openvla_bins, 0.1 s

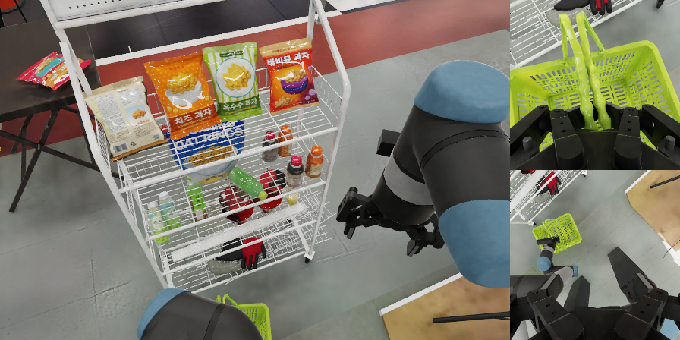R 195 110 538, 0 63 77, 95 24 -20, 85. L -113 568 1209, 9 21 97, 98 14 -12, 0. Camera 1656, -1 -64 -77

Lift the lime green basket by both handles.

128 128 128 128 128 128 255 129 105 115 128 128 128 1
